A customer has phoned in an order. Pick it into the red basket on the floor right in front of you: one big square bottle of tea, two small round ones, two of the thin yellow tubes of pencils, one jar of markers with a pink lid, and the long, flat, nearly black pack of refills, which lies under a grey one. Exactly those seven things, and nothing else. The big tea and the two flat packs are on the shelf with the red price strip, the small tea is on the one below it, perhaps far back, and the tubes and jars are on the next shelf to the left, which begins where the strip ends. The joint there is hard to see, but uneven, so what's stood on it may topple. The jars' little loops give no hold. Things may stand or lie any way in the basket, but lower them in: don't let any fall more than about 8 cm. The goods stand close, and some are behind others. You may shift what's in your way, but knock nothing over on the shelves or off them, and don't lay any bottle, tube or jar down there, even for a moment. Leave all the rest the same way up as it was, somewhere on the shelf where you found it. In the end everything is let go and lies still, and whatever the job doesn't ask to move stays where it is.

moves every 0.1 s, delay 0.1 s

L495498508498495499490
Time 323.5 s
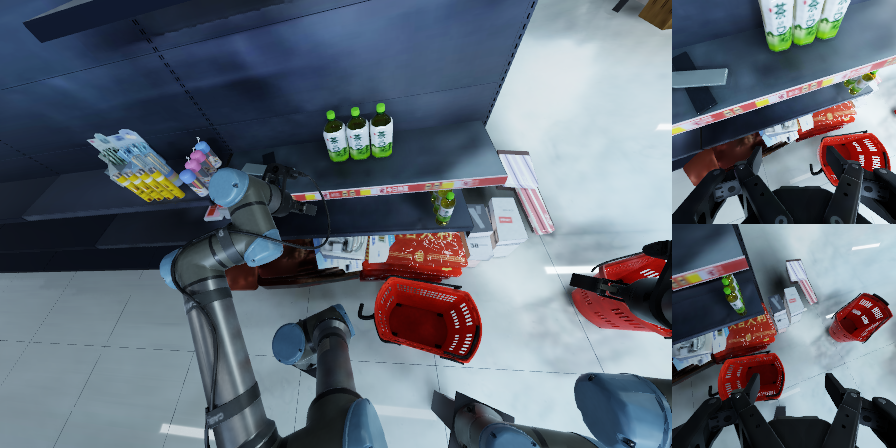C557 R616645282518589542592500461087 L445641351516588545594500465087

L491497516496491498490
L484494530493483497491
L480493537491479496500
L475491548489473496500
L472491551488471495500
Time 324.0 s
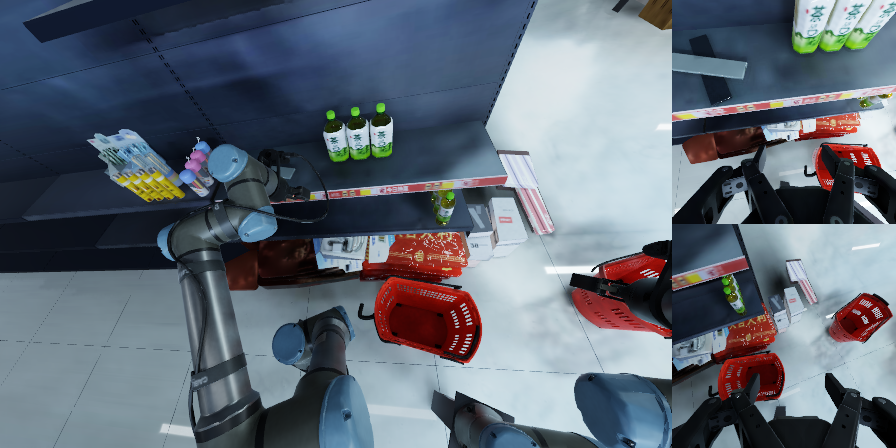C557 R616645282518589542592500461087 L438639362511591540599494487077

L472492555488469496500
L472493554488468496500
L473494554488468496500
L472495553488468496500
L472498553489468496500
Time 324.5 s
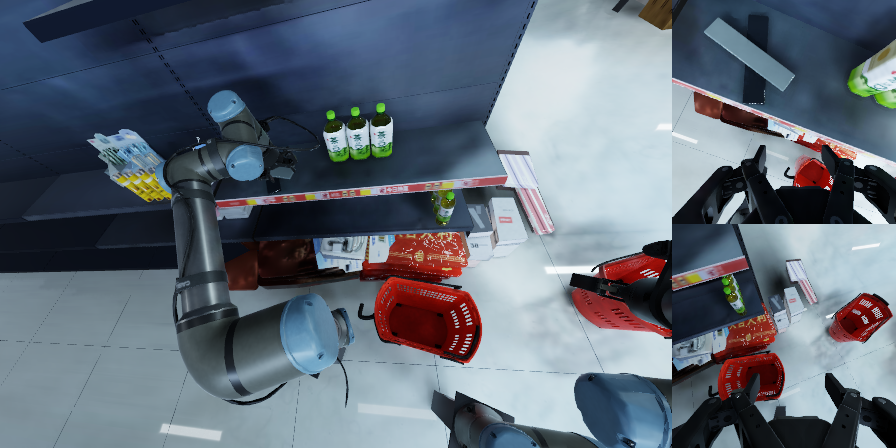C557 R616645282518589542592500461087 L425635387501597525592489538077

L472499553489468497500
L471503552490468497500
L470505552490467497500
L467514550491468497500
L465520550491468497500
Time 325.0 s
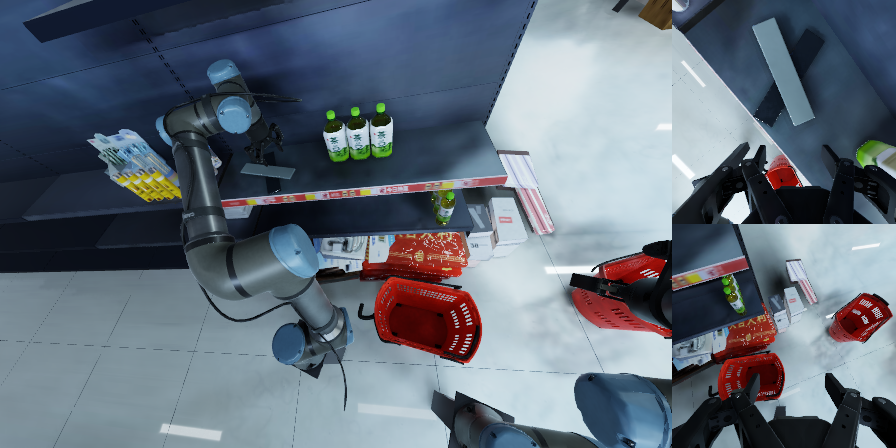C557 R616645282518589542592500461087 L412635410498600508560495580077

L466529540493475498500
L469533533495481499500
L475533520498490499500
L479530514499494499500
L489519505
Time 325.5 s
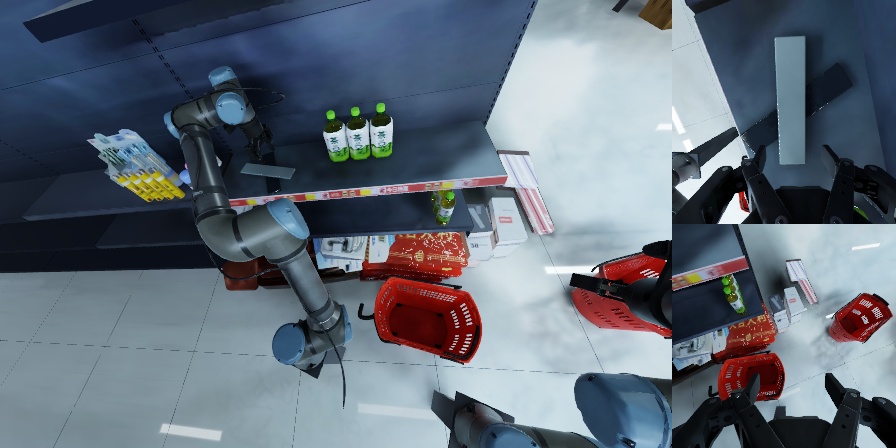C557 R616645282518589542592500461087 L397648426500600499532501595077

L495509503
hold
hold
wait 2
L492507503
L485513505
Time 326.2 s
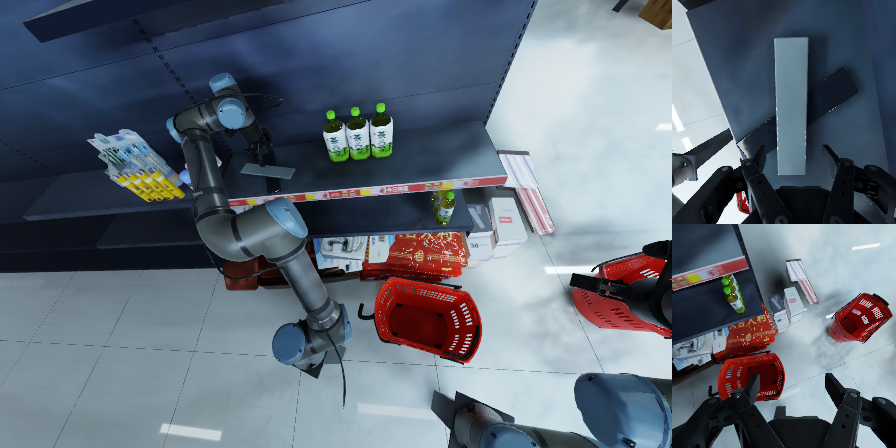C557 R616645282518589542592500461087 L395652427500600499530501595077

L477524508
L476531508
L482531506
L489527503
L496520501
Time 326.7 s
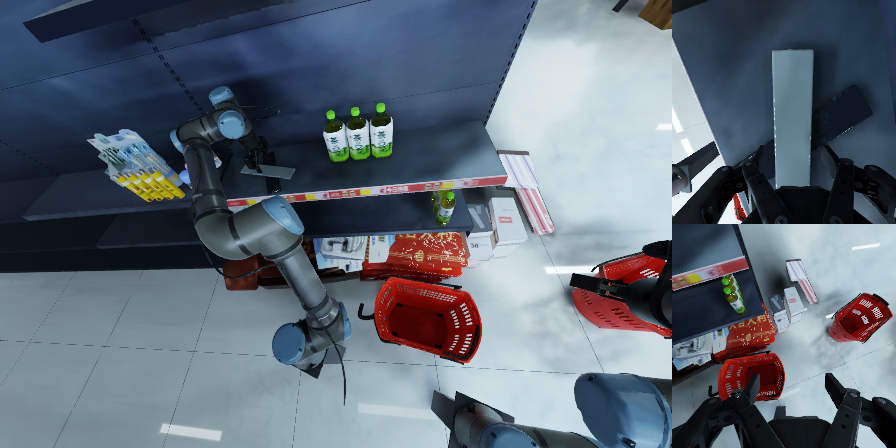C557 R616645282518589542592500461087 L387663429500600499530501595077

L497515500
L499510500
L499508500
L499504500500500501462
L499500499500500501462
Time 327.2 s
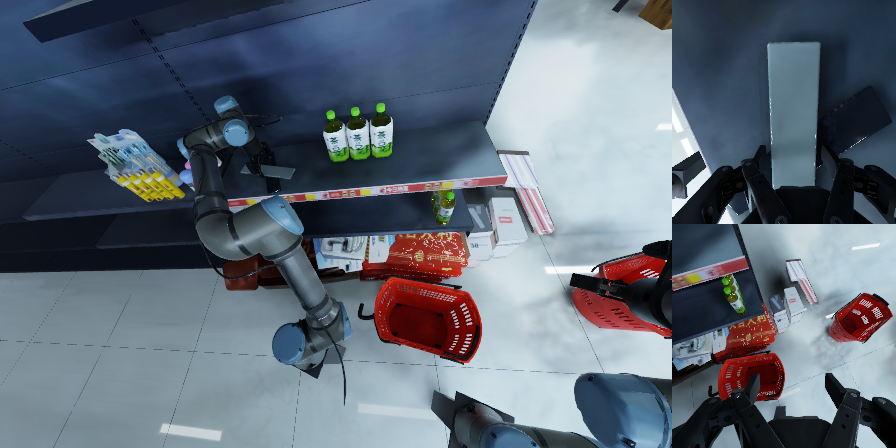C557 R616645282518589542592500461087 L386670430501600498530501595077

L500498499500500501463
L501500498500500500478
L501500499500500500480
L501500499500500500480
L500490499500500500480
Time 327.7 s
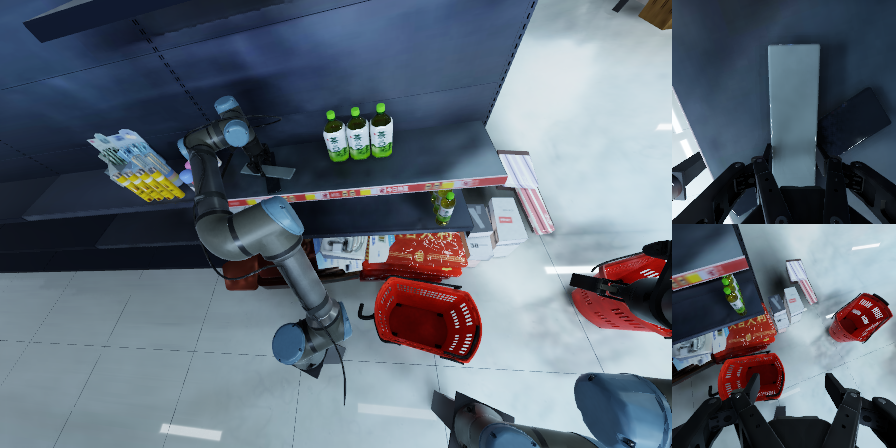C557 R616645282518589542592500461087 L385669430500600499530501595060

L500480500
L500482500
L500494500
hold
hold
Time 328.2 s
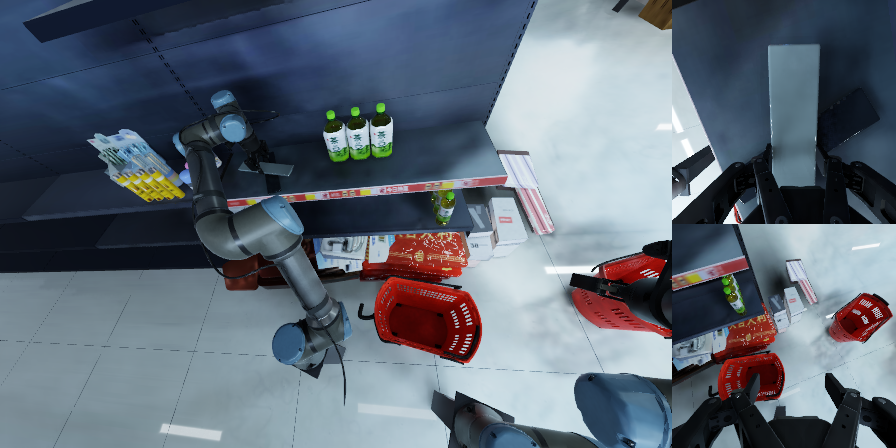C557 R616645282518589542592500461087 L386665430500600499530501595060

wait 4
L511497501500503500490
L521496502500506500490
L535496503500514500490
L540497503500519500490
L546499504500526499490
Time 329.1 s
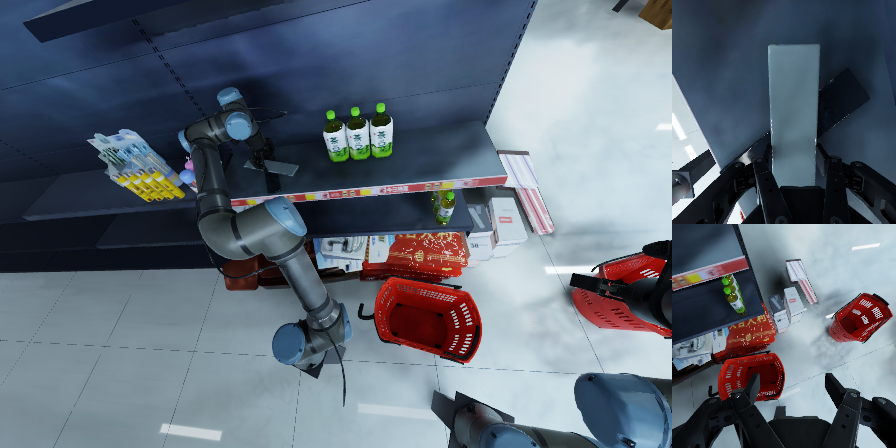C557 R616645282518589542592500461087 L394664431500600499540501591060

L547501504500529499490
L547504504500529499490
L546506503500527500490
L538509503500519500490
L532511502500512500490
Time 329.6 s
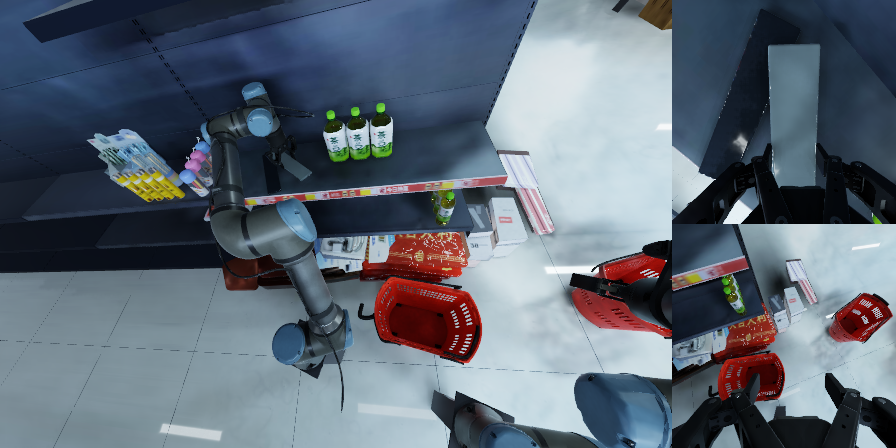C557 R616645282518589542592500461087 L414665433500600499575501566060

L521512502500505500490
L516512501
L508511501
L505510500
L502505500
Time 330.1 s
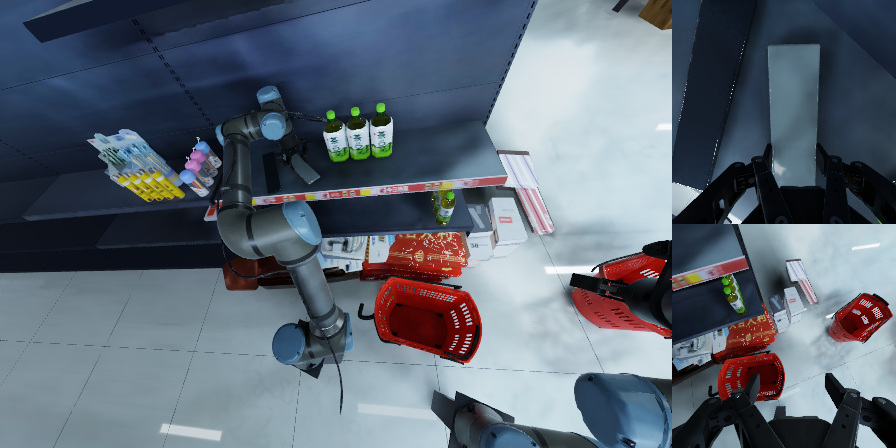C557 R616645282518589542592500461087 L423671433500600499580501560060

L502502500
hold
hold
hold
hold
L500500500500500500518
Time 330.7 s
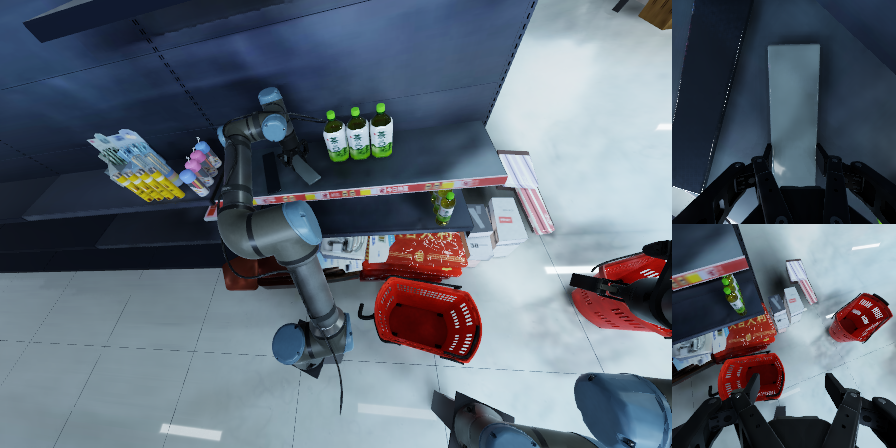C557 R616645282518589542592500461087 L423672433500600499580501560060

L500500500500500500518
L500500500500500500518
L500500500500500500512
L496490500
L491479499
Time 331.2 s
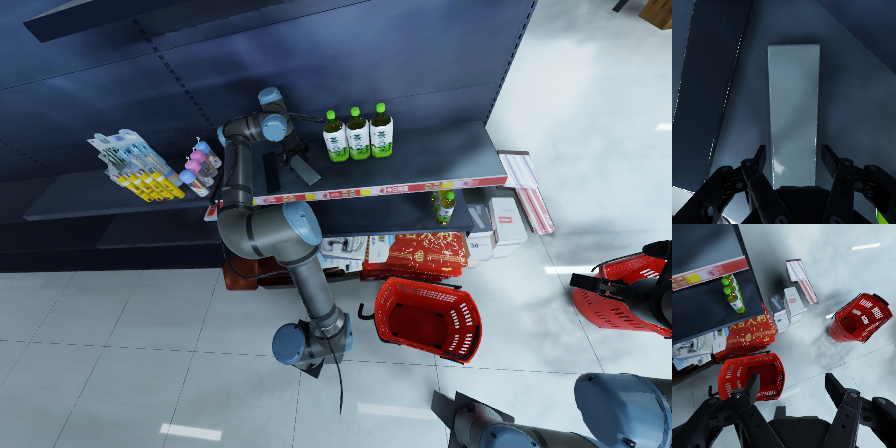C557 R616645282518589542592500461087 L423671433500600499580501560077

L474473498500503500500
L460477497499507500500
L448485497499515500500
L445490497500521500500
L449495497500522500500
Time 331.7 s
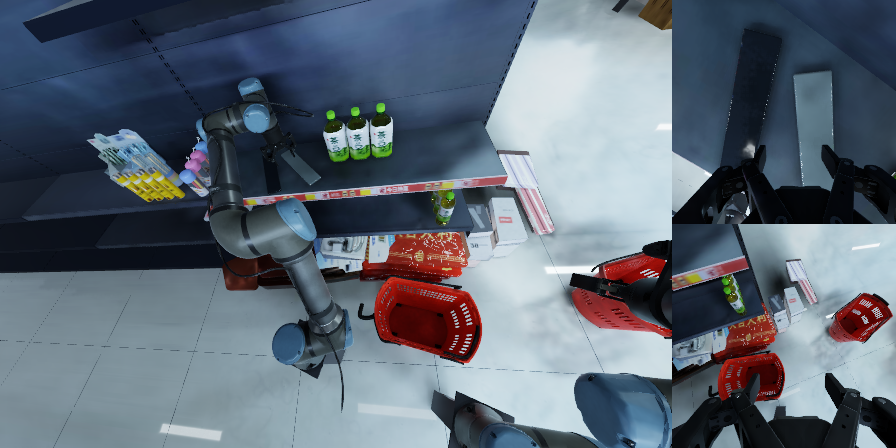C557 R616645282518589542592500461087 L408661432500600499587501550077

L454496497500519500500
L463495498499512500500
L466496498499507500500
L481498500
L491501500
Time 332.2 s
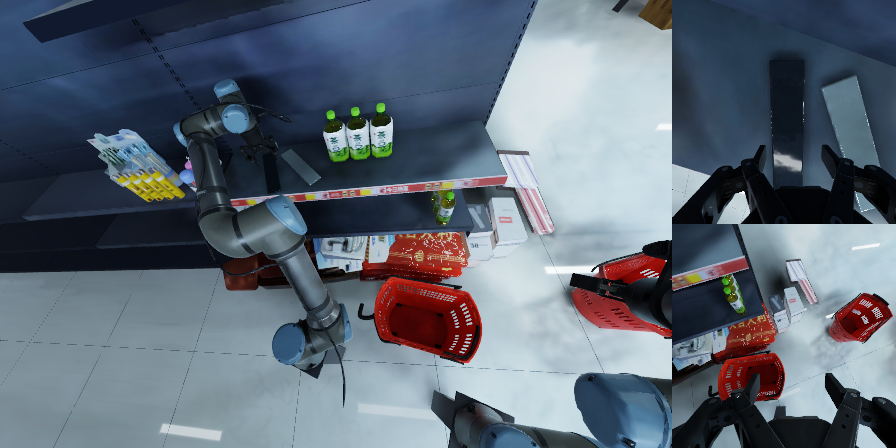C557 R616645282518589542592500461087 L390658431500600499596501530077

L499502500
hold
L499502500
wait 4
L500510500
L500520499
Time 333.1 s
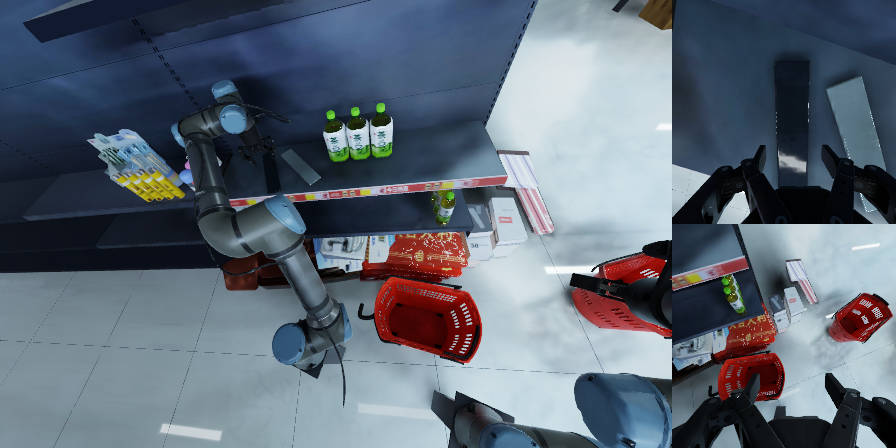C557 R616645282518589542592500461087 L389659431500600498596501529077

L500526498
L500523498
L500518499
L500514499
L500509500
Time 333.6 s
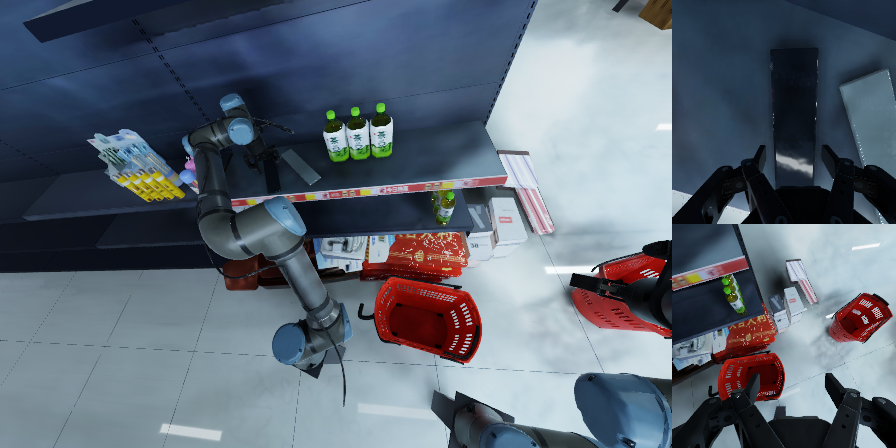C557 R616645282518589542592500461087 L389670430500600498596501529077

L500507499
L501502500501500500462
L501500500501500500462
L500498500501500500462
L501498498500500500477
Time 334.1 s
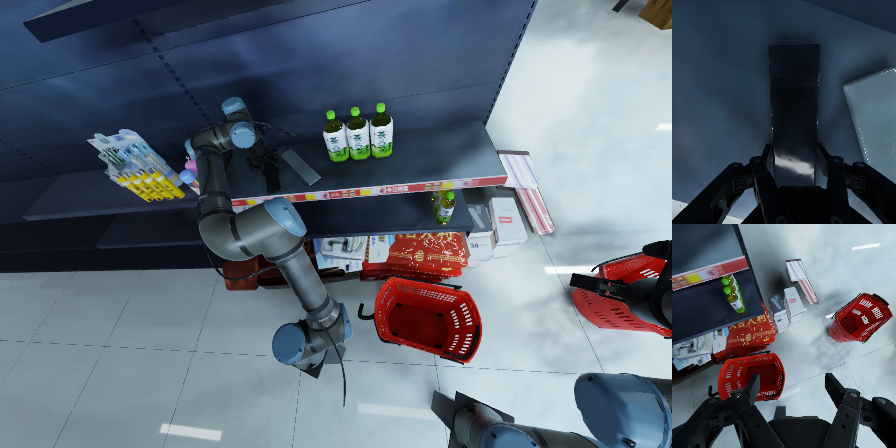C557 R616645282518589542592500461087 L389671430500600499596501529061

L500500500500500500480
L500500500500500500480
L498499505500500500480
L499499505
L499499504
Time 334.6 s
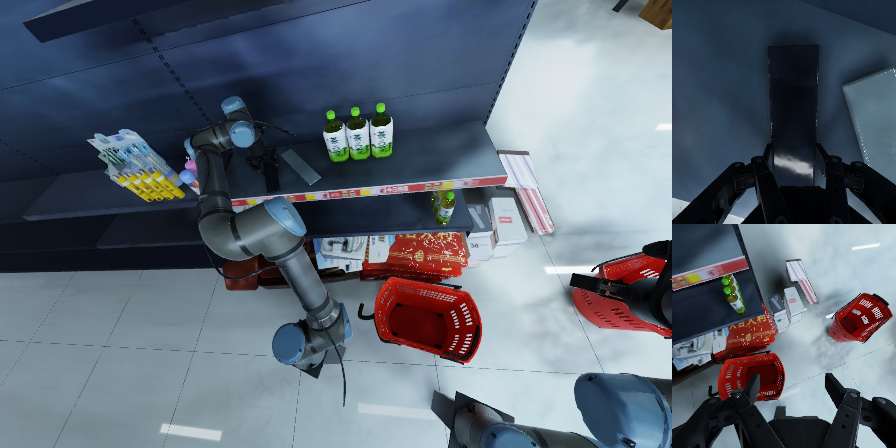C557 R616645282518589542592500461087 L389671431500600499596501529060

hold
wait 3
L500490500
L500480500
L500483500
L500493500
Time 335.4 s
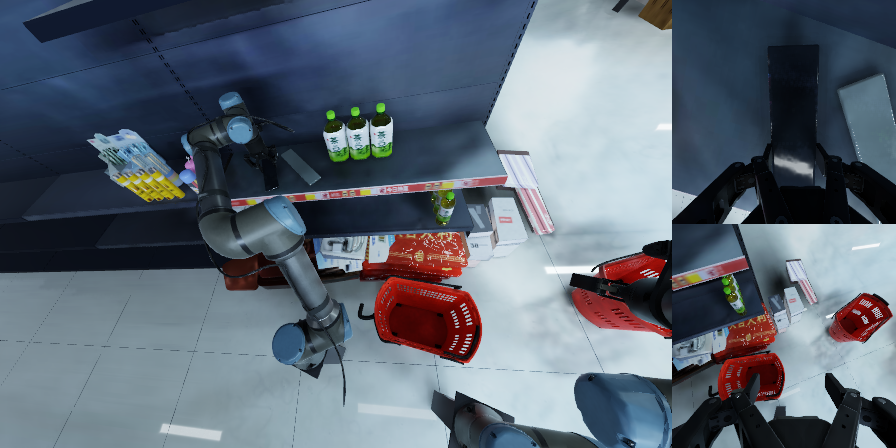C557 R616645282518589542592500461087 L389667431500600499596501529060

hold
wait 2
L507494491500502500490
L513488483501505500490
L525480467502510500490
L532476458503512501490
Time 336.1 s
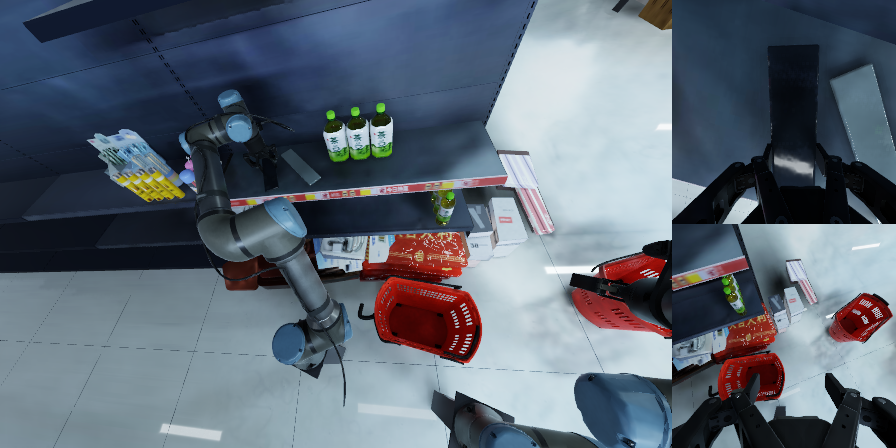C557 R616645282518589542592500461087 L391664427500600499597500525060

L542478447503515501490
L546482444503516502490
L549490441503518502490
L549494441504518502490
L549499440504518502490
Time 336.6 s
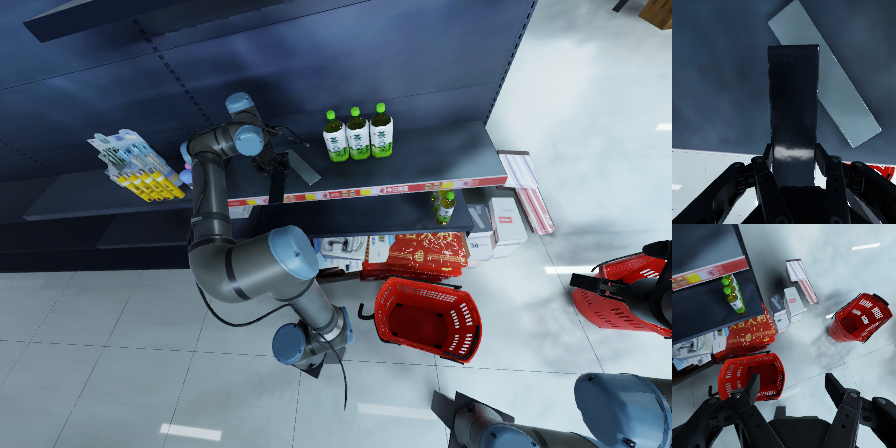C557 R616645282518589542592500461087 L411657404498600503600502501060

L548500441504518502490
L549504441504518503490
L548506441504518503490
L549510441504518502490
L548512442503518502490
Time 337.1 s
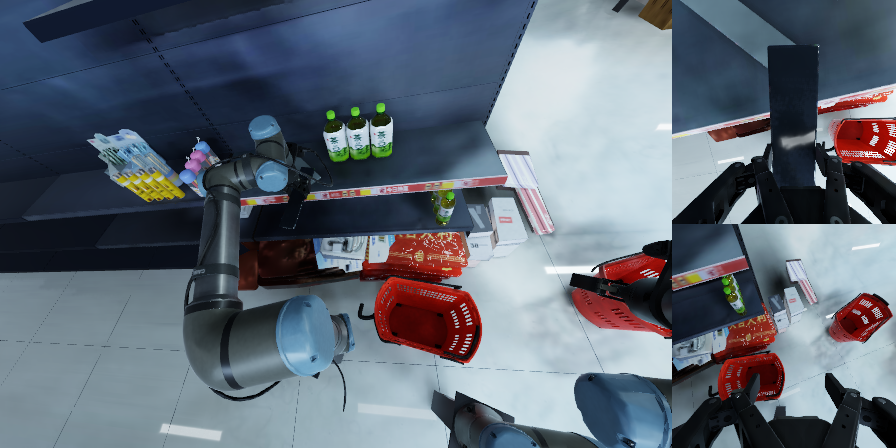C557 R616645282518589542592500461087 L434659377496599510596507473060

L548518444502518502490
L547522445501518503490
L546533450499517502490
L544540454497517503490
L543549462495515503490
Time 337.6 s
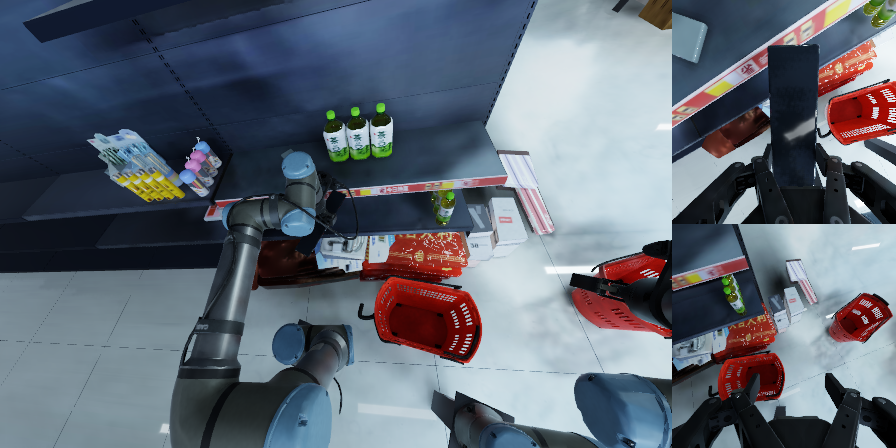C557 R616645282518589542592500461087 L456670352496599512584510447060

L543553466495515503490
L542558472494513503490
L542559474494514503490
L541561477494513504490
L541561478494513503490
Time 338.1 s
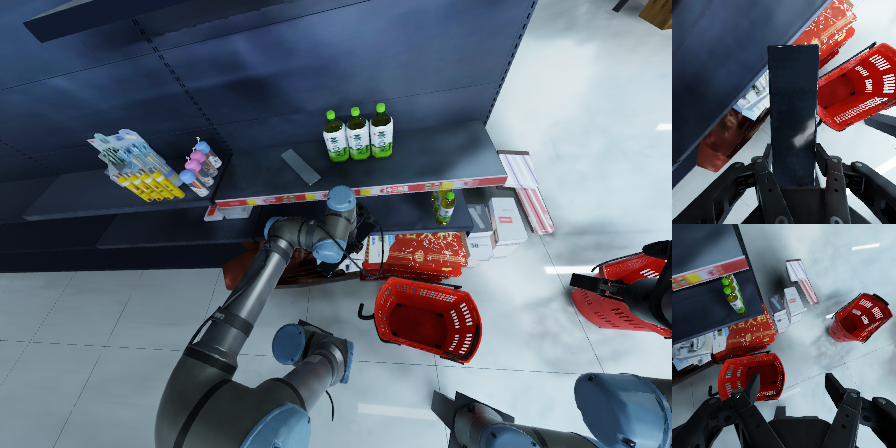C557 R616645282518589542592500461087 L476695339493600504570508429060

L540562479494512503490
L539562479495512503490
L539563478495512503490
L538563478495513503490
L539563478495513502490
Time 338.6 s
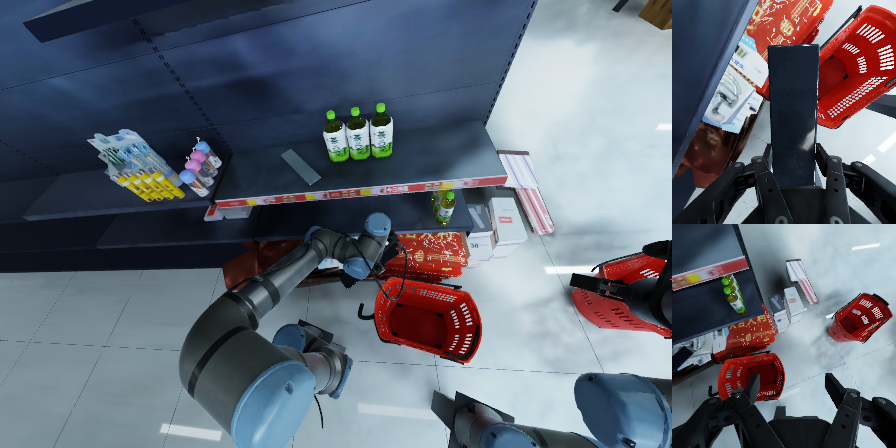C557 R616645282518589542592500461087 L494724329488599497554504416060

L539563479496513502490
L538563478497512502490
L537563477497512502490
L537563478497512501490
L537563478497512501490
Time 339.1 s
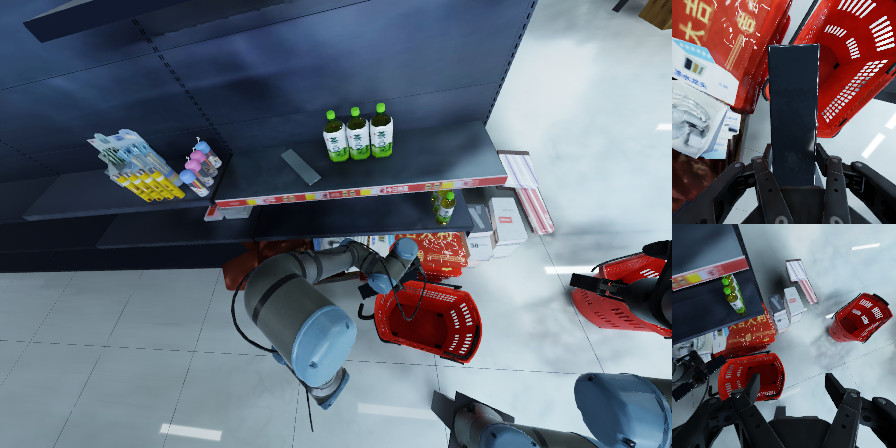C557 R616645282518589542592500461087 L512753320484599494536500407060

L537564478497512501490
L536564478497512501490
L535565479497512501490
L534566480498512500490
L533567481498512500490
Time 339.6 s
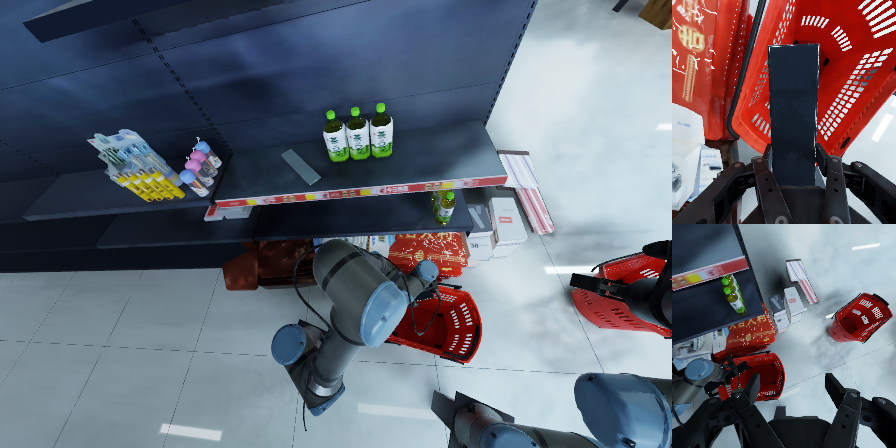C557 R616645282518589542592500461087 L528783310481598493518496402060

L531568482498512500490
L528569484498511499490
L525571485498511499490
L522573487498510498490
L520574487498510498490
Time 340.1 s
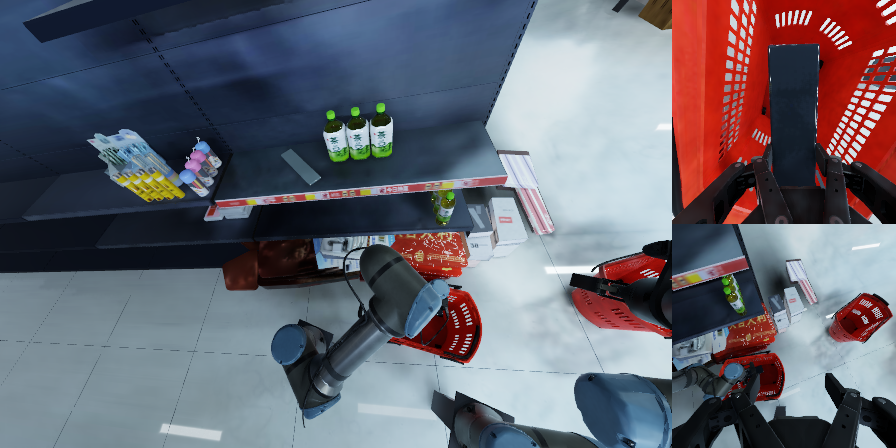C557 R616645282518589542592500461087 L542814303481598494500493400060

L517575489498510497490
L515575489498510497490
L513575491499509497490
L512575492499508498490
L510576494499507498490
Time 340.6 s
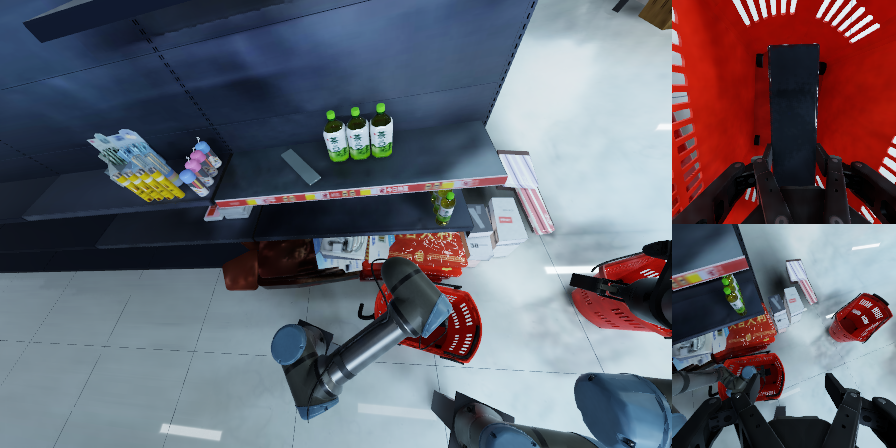C557 R616645282518589542592500461087 L549849299485599494484491402060

L508576495499506498490
L505568496499504497490
L504559498499502498490
L501544499
L500534500
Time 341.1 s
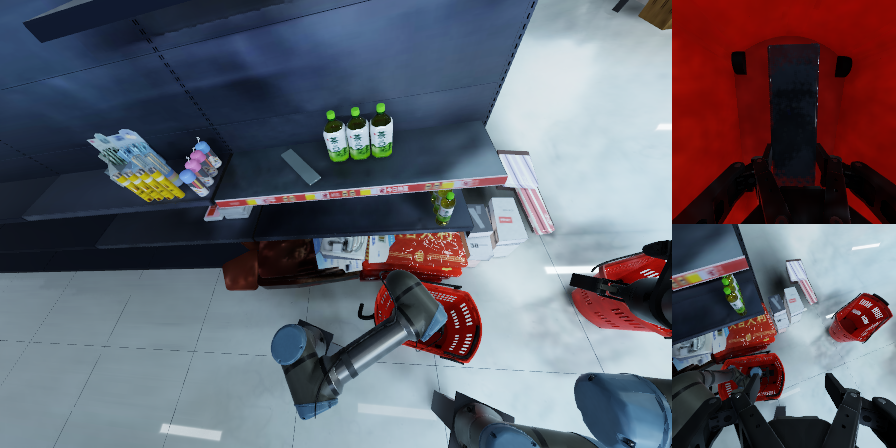C557 R616645282518589542592500461087 L552880297488599494477491403060

L499522500
L500517500
L500509500
L500504500
hold
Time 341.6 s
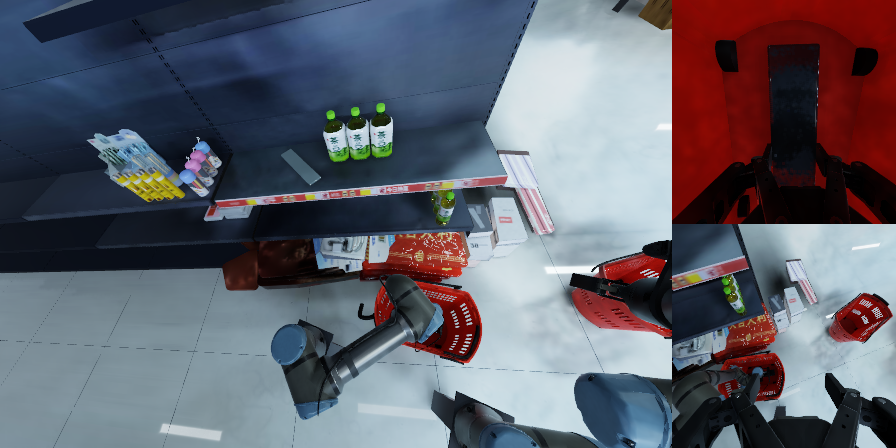C557 R616645282518589542592500461087 L552888297488599493477491403060

hold
L500500499500500500518
L500500499500500500518
L500500500500500500518
L500500500500500500512
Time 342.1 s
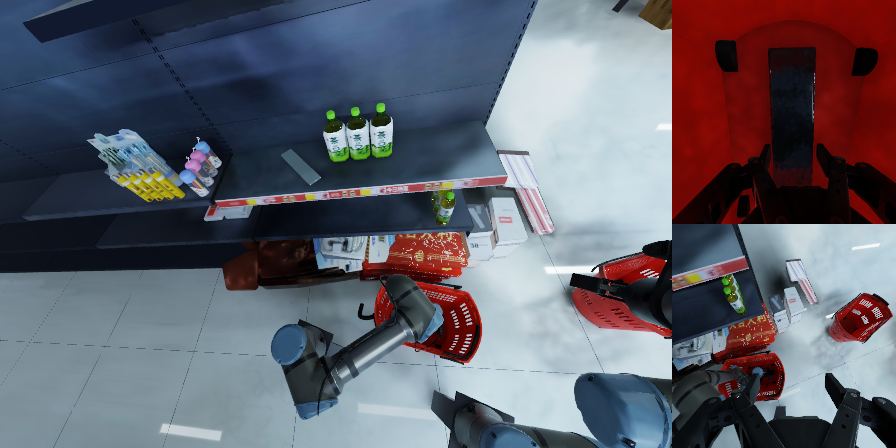C557 R616645282518589542592500461087 L552888297488599493477491403072

L500487500
L500473500
L499450500
L500437501501499500500
L496426503502497501500
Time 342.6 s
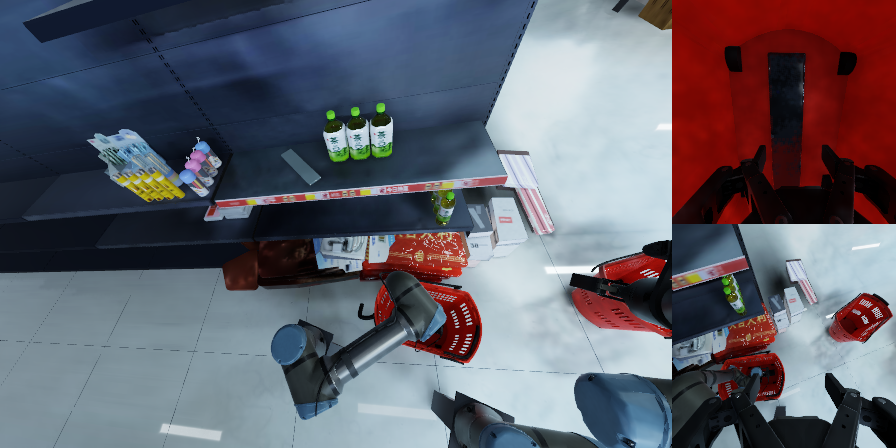C557 R616645282518589542592500461087 L551877296487599493477490403078

L494424505502495501500
L490422508503493501500
L488423510503492500500
L486423514504491499500
L484424515503490499500
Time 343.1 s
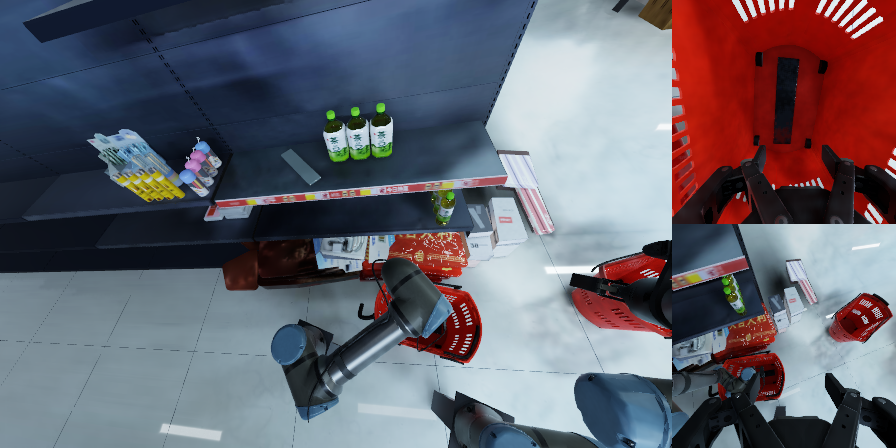C557 R616645282518589542592500461087 L546843299486599495486493401078

L484425519504489499480
L483426521504489499480
L482427525504489499480
L482428528503489499495
L482429530503489499500
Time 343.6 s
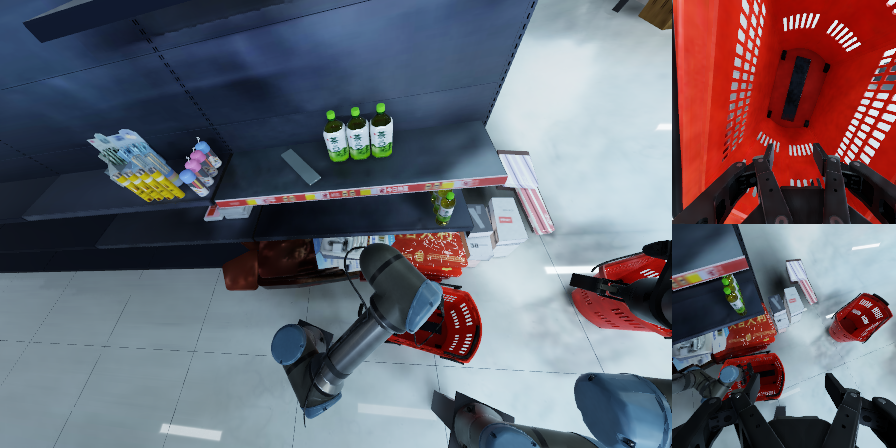C557 R616645282518589542592500461087 L538810307487599498503499400057

L482429532504489498500
L482430533504488498500
L482430534503488498500
L482431534503488498500
L481431534504489497500
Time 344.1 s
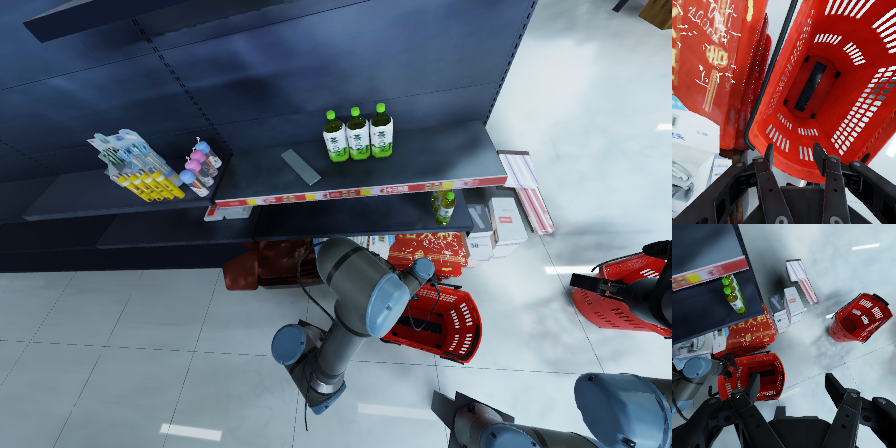C557 R616645282518589542592500461087 L529778322490599501521503402057

L480432534504489497500
L479432533504489497500
L479432533503489497500
L480431534504488497500
L480431535504488496500
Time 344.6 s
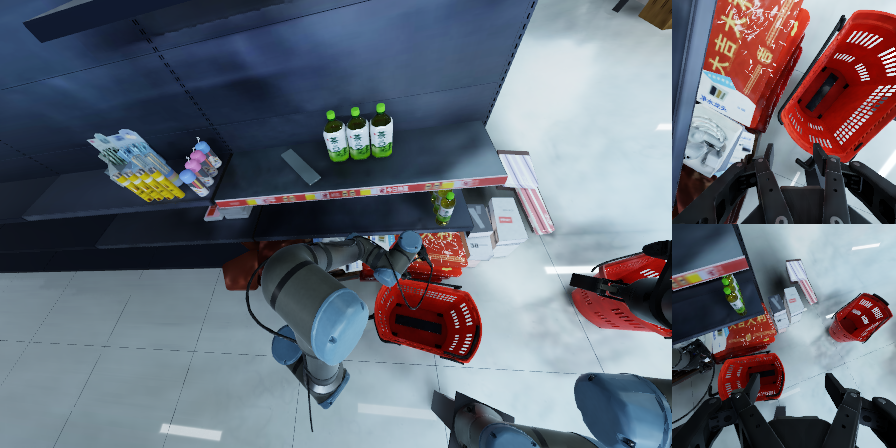C557 R616645282518589542592500461087 L520748336493600505538507408057

L479431534505489496500
L478431533505489496500
L478431532505489496500
L478431533504489496500
L477431533505489495500
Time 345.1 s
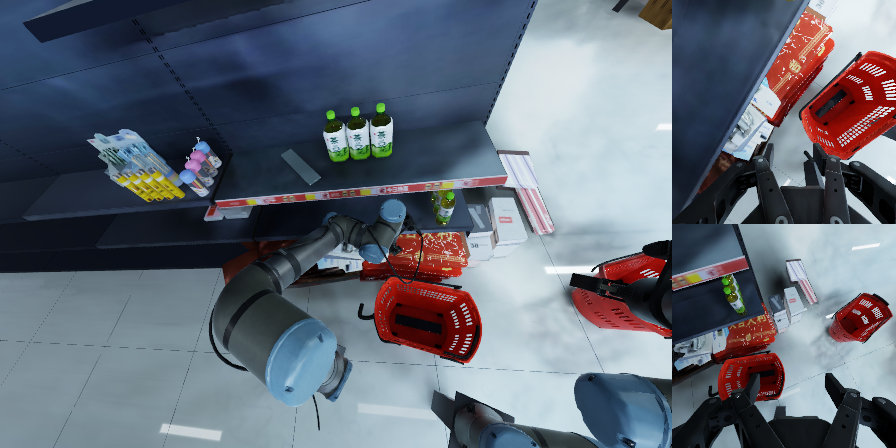C557 R616645282518589542592500461087 L510717351498599511555510417057

L477431533505489495500
L476431532505489495500
L476432533505489495500
L476433532505489495500
L476433534506489495500
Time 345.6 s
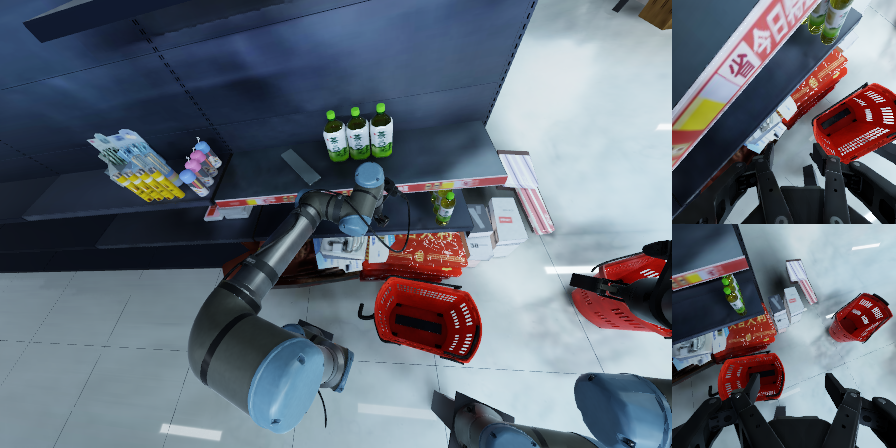C557 R616645282518589542592500461087 L499686366502598518569511429057

L475434535506490494500
L474435537506490494500
L474435537506490494500
L475437539506490494500
L475439541506490493500
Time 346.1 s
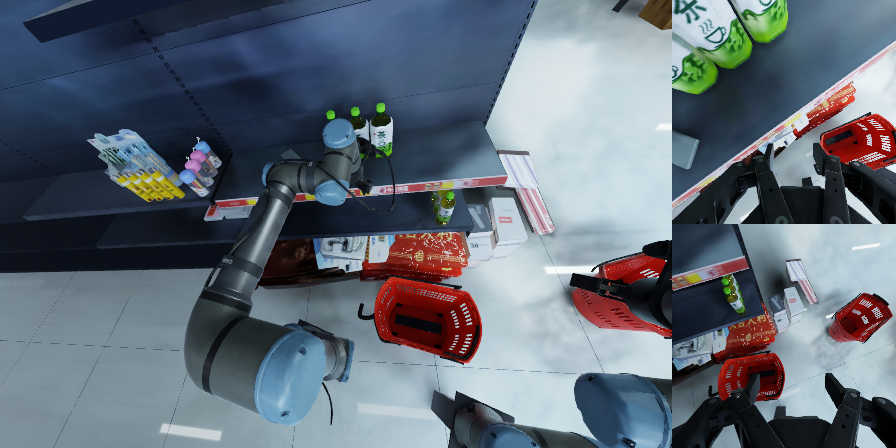C557 R616645282518589542592500461087 L487657382507596528581511442057

L474441543506490493500
L474440544506490493500
L474442545506490493500
L474444547506490493500
L475448551506491493500
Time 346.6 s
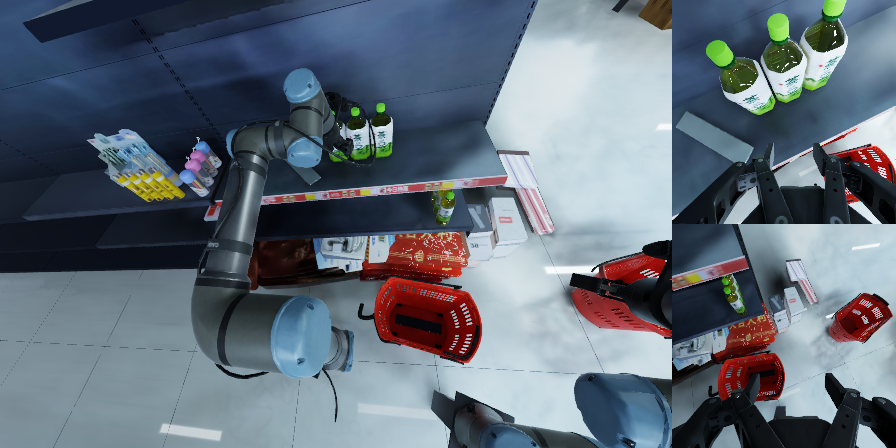C557 R616645282518589542592500461087 L475629402513591539590506456057

L476450554506491493500
L483466557505492494500
L489479557504493495500
L498500547502496497500
L502509538501498498500
